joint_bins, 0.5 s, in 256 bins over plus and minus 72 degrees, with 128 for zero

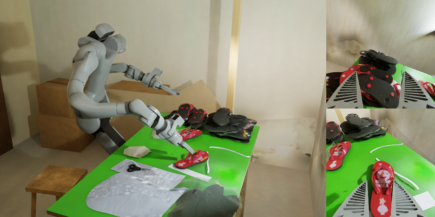R joints -54 -55 -17 -98 21 -38 56, 566 -211 91, 36 60 -71, 85 -53 -2, 65. L joints 142 -18 -9 -168 -17 30 -11, 355 264 222, 93 1 -36, 13 -94 31, 119. Camera 965 -1667 859, -32 88 -34, 94 34 0

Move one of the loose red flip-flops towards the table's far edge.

132 132 123 133 125 130 128 140 128 128 128 128 128 128 128 252
